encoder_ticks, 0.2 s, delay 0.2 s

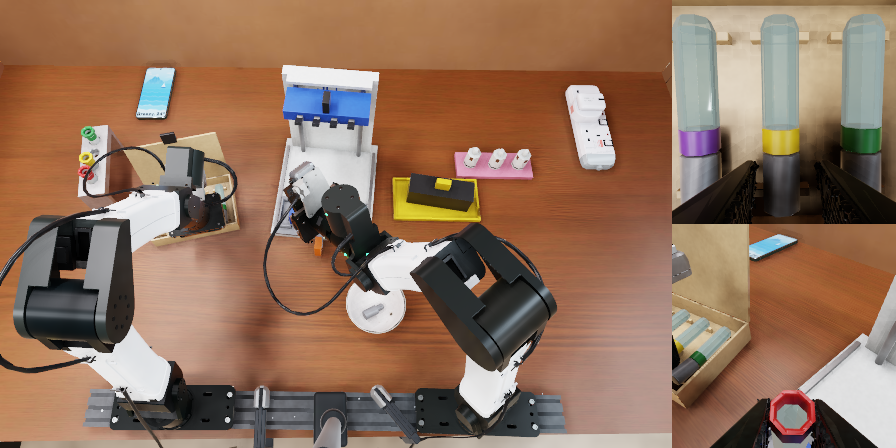R joints 41 107 43 43 -2 0, 367 63 118, 70 63 -35, 67 -75 -1, 17. L joints -3 102 50 -18 -4 -15, 354 250 23, 34 7 -94, 23 -97 1, 28. Camera -44 -21 886, 41 1 -91, 1 -100 0
2514,3265,2534,2539,2024,2047,17,2012,3209,2616,1838,2000,1879,28

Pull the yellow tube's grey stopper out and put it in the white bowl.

2515,3272,2523,2536,2036,2051,0,2012,3209,2616,1838,2000,1879,28
